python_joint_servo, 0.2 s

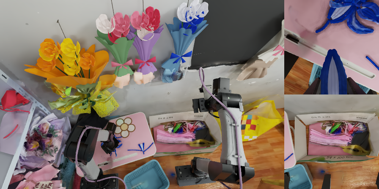R joints -14 75 89 -79 -6 -11, 272 -324 771, 44 -1 -90, -2 -100 0, 90. L joints -16 103 33 -22 0 -56, 200 216 418, -4 1 -100, 64 -77 -3, 26. Camera -93 12 1455, 57 -3 -82, -10 -99 -3
right.servo_j([-0.237, 1.302, 1.557, -1.379, -0.097, -0.192])
right.gripper.move(0.090)
left.servo_j([-0.282, 1.798, 0.573, -0.387, 0.003, -0.975])
left.gripper.move(0.026)

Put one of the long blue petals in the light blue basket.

left.servo_j([-0.451, 1.799, 0.483, -0.257, 0.002, -0.907])
left.gripper.move(0.000)
